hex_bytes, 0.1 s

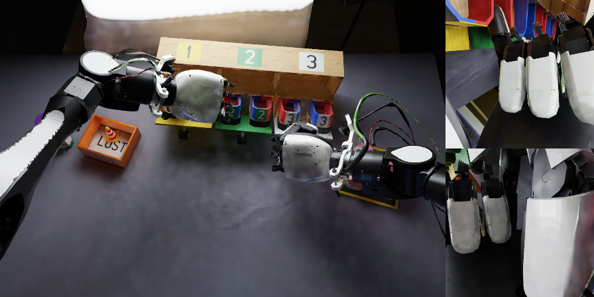R 166 678 307, 1 97 24, 100 0 -5, 18, tips 40 93 67, 43 48 71, 22 73 5, 37 71 -9, 48 71 -25. L -43 637 385, 2 100 -7, 99 -3 -13, 44, tips 44 -107 72, 44 -37 75, 22 -72 11, 34 -72 -3, 47 -70 -18. Camera 726, 0 92 40, 100 0 0

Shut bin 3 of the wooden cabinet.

8627FB7A4807810804EBF800800800800800800800800800800800800800800800800800800800800800756800800800800800800800800800800800800800800800
